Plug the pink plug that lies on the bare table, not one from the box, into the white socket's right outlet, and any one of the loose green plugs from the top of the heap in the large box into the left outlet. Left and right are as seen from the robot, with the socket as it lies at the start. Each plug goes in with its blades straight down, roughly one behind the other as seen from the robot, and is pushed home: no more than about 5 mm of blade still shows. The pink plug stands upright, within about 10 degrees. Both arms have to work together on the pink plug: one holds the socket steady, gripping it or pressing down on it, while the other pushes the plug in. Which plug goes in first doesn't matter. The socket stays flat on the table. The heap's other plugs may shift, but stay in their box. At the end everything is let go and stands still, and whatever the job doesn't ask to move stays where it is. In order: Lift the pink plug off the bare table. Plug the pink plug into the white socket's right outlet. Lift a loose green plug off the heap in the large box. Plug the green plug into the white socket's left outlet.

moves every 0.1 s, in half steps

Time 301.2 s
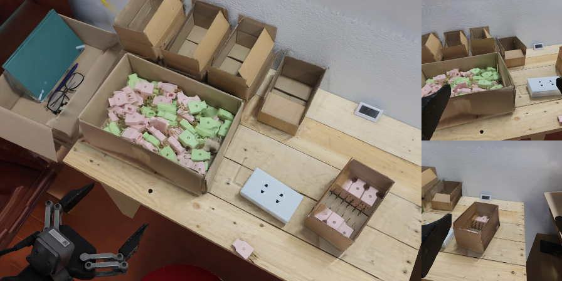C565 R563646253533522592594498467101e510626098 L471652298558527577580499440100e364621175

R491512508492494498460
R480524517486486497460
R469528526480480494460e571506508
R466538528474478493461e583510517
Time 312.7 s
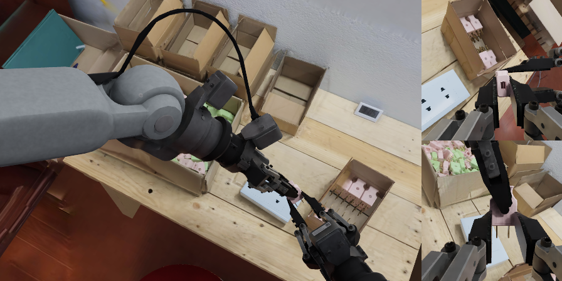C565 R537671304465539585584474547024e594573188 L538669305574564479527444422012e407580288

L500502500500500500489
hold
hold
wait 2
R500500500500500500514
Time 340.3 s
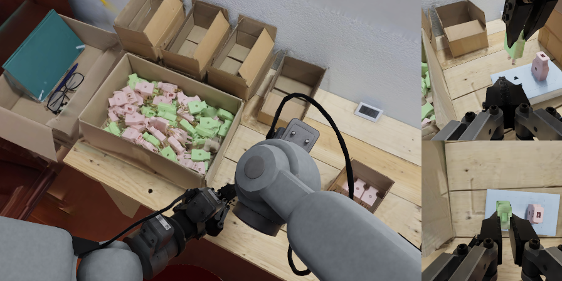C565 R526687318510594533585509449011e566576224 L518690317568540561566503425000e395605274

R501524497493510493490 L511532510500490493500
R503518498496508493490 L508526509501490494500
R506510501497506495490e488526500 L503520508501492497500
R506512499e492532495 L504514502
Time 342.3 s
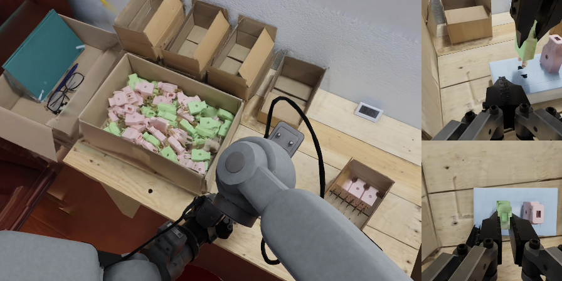C565 R527694317519595527582500443012e561588225 L521700319565537567572499431000e402614270

R501506497497502502490 L501508497
R498506497495502503490 L501508497
R499506498e495516496 L499508498
R497506499e497518495 L501508497
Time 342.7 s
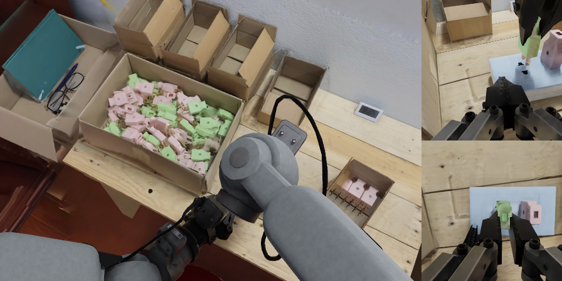C565 R528695317518595524581500442012e560589225 L521701319565537567572499431000e403615270

R494506499 L502504499
L501504497
L499504498
L499504498
L498504497
L498504497
L499504498
L499502498
L499502498
L501502497
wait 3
R498502501 L499504498
R498504501 L499506498
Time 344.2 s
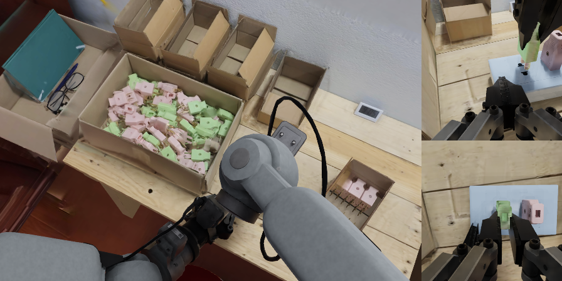C565 R528696317518595524581500441012e560590225 L521701320565537567572499431000e403615270

R497504499 L499506498
R496504498 L499506498
R497504499 L499506498
R497504499 L498506497
L496506498
Re499514494 L496506498
R498502501e499516494 L498506497
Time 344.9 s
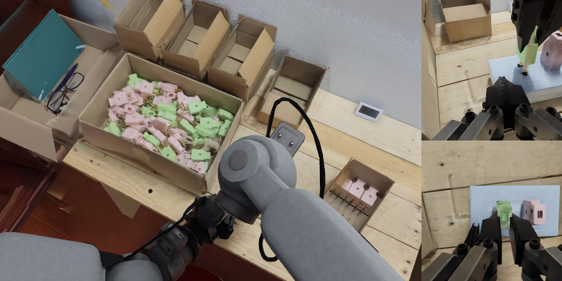C565 R527696317518595524581500442012e559592224 L521701320565537567572499430000e403615270

R496504498 L498506497e492508491
L496506498e492508491
R502502499 L496506498
R500504500 L496504498
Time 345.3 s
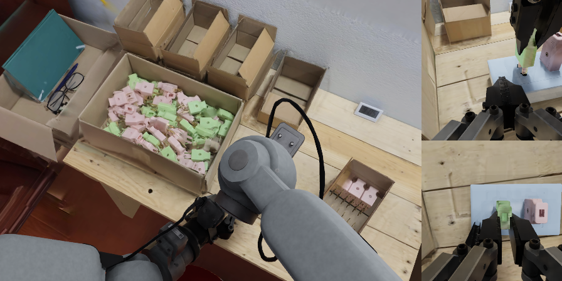C565 R527697317517595524581500441012e559592224 L521701320565536567572499430000e403616269

R500504500 L496504498
L497506499
L497506499
L497504499
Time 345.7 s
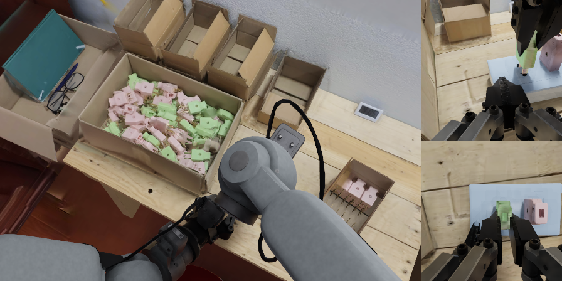C565 R528697317517595524581500441012e559593224 L521701320565536567572499430000e403616269

L497504499
L497504499
L497504499
L497504499
L497504499
L497504499
L497504499
L497504499
L497504499
L497504499
R500506500 L497504499
R500512500 L497504499
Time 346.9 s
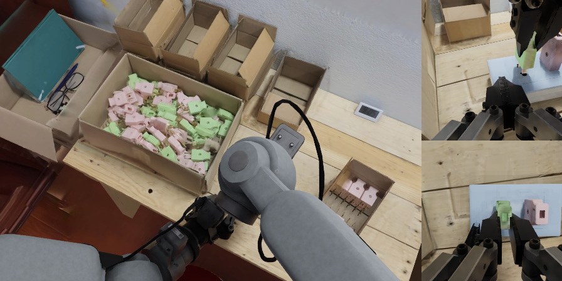C565 R527698317518595524581500441012e559593224 L521701320565536567572499430000e403616269

R500510500 L497504499
R502510499 L497504499
R502512499 L497504499
R501512497 L497504499
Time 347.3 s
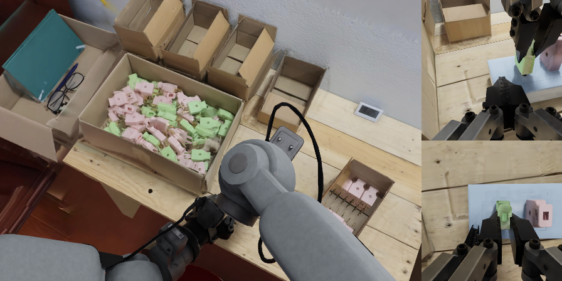C565 R528700317517595524581500441012e558594224 L521701320565536567572499430000e403616269

R499510498 L497504499
R500504500e499512494 L497504499
Re499512494 L497504499
L497504499
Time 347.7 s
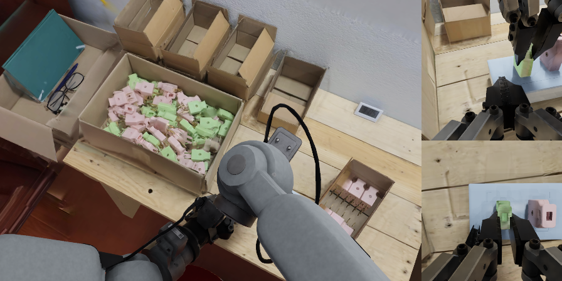C565 R527700317518595524581500442012e558596223 L521701320565536567572499430000e403616269

L497504499
R502504499 L497504499
L497504499
L497504499
L497504499
L497504499
L497504499
L497504499
L497504499
L497504499
R501502497502500499516 L497504499
R501502497502500499516 L497504499
R501502497499498498513 L497504499
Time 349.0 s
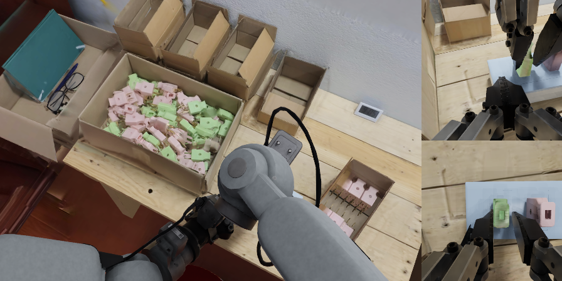C565 R528701316518595524581500442024e558596223 L521701320565536567572499430000e403616269

R498496504 L497504499
R499494506 L497504499
R499496503 L497504499
L497504499
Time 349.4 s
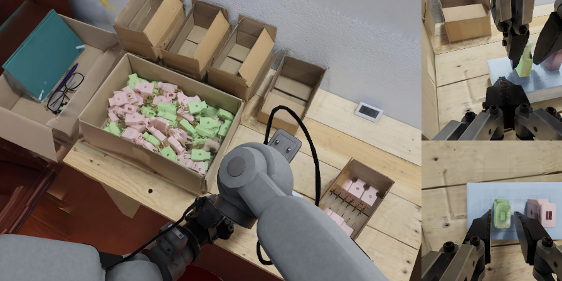C565 R527701317518595524581500442026e558596223 L521701320565536567572499430000e402616269

R497480499 L495494496
R496462498 L493484493
R492440491501502502500 L485466488
R488428481 L483448484
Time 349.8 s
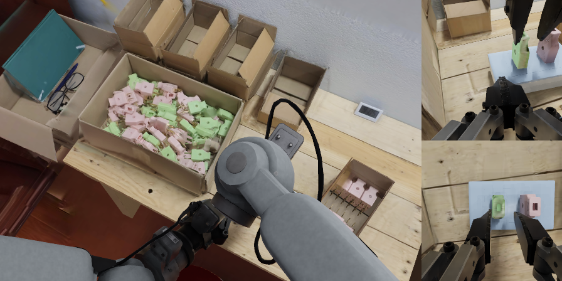C565 R527693315519595524581499441026e561593222 L518700316564539566572500431000e399614269

R482428483502498503513e530486484 L484430482501500494539
R483432487502498503513e523486488 L484422477503500493539
R491458496501500502509 L489438486502500496531
R496478505 L500458493502500496511e476492496
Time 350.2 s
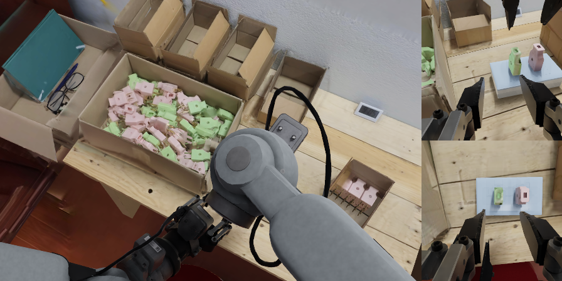C565 R525682313518595525581500441038e565590221 L514690312565538566572499430037e392610270

R501492506 L503466501e484498493
R501494506 L499472503
R503492508 L500470504
R503492508e500482507 L501468506
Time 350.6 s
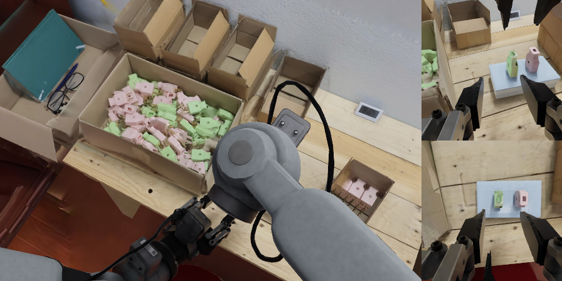C565 R526680314518595525581501441038e565589221 L513688310565538566572499430038e389609269

R500494504e500480507 L503472508
R502498503 L504476510
L505480511
L506482513
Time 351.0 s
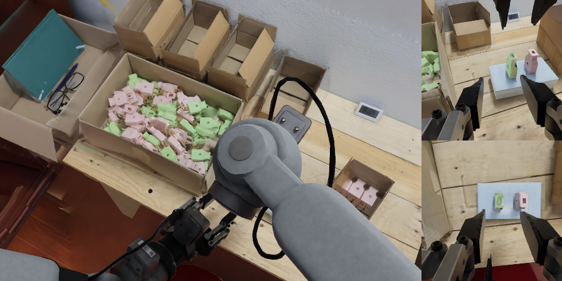C565 R526680315518595525581500441038e565587222 L512687309565538566572499430038e388609269

L506482513
L507482512
L505486508
L502492503
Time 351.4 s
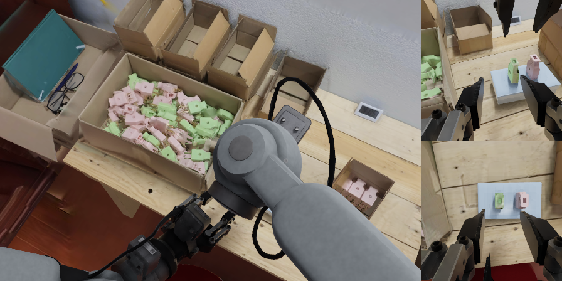C565 R526680315518595525581500441038e565587222 L513685311565537567572499431038e389608270

L501496502
hold
hold
hold
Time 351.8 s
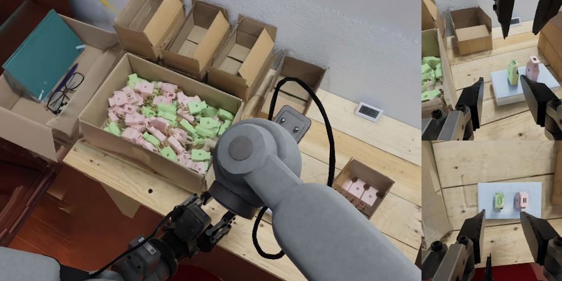C565 R526680315518595525581500441038e565587222 L513685311565537567572499431038e389608270

hold
hold
hold
hold
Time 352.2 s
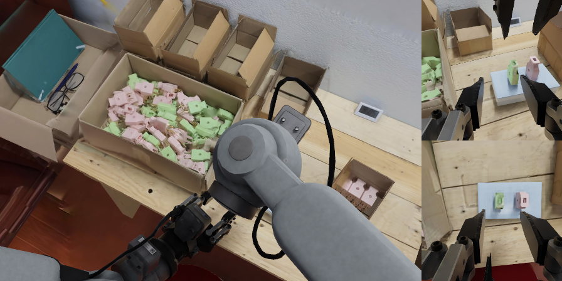C565 R526680315518595525581500441038e565587222 L513685311565537567572499431038e389608270

hold
hold
hold
hold
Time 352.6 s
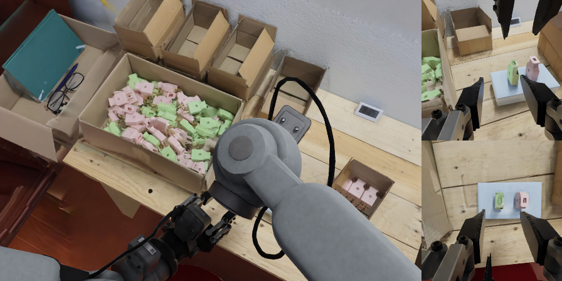C565 R526680315518595525581500441038e565587222 L513685311565537567572499431038e389608270

done
